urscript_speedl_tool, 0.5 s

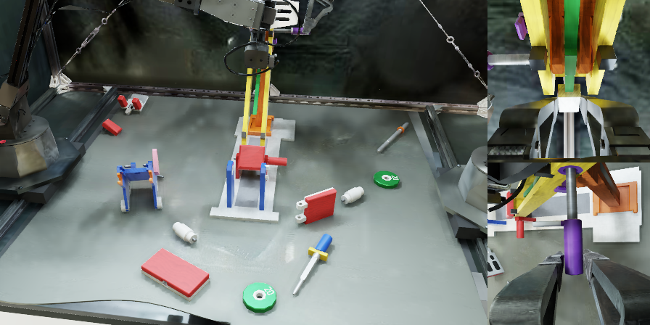R 136 332 1005, -54 79 -28, 10 39 91, 13. L 47 292 1045, 11 24 96, -99 0 11, 21. Camera 587, 0 56 83, 100 0 0

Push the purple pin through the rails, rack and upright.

speedl(in_tool([-0.004, -0.001, -0.001, 0.00, 0.00, 0.01]), a=5) # right
rq_move(231) # right
speedl(in_tool([0.003, 0.001, -0.002, 0.00, 0.00, 0.00]), a=5) # left
rq_move(255) # left
